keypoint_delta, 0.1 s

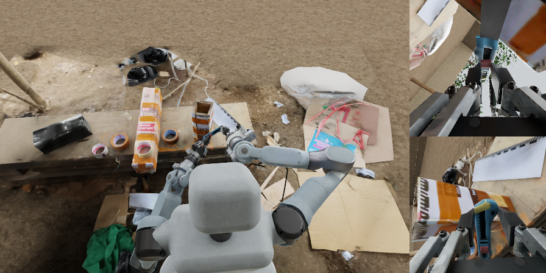R 81 969 700, -25 55 80, 52 77 -36, 33. L 6 999 668, 52 4 85, -52 -77 36, 13. Camera 1186, -1 83 56, 100 2 0

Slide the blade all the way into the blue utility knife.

R500500500517525488483475512 L517492506507508495494489504
